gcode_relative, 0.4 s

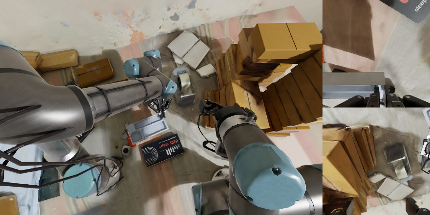R 281 -174 331, 70 -12 -71, 18 98 1, 87. L 312 32 70, -71 -19 -68, 49 -83 -27, 10. Camera 81 2 761, 37 5 -93, 7 -100 -3

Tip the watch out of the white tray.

T1 G91 G1 X0.0 Y0.0 Z0.0 A0.0 B0.0 C0.0 S87.0
T2 G91 G1 X19.2 Y-20.2 Z-8.7 A-9.4 B0.8 C-0.4 S0.0
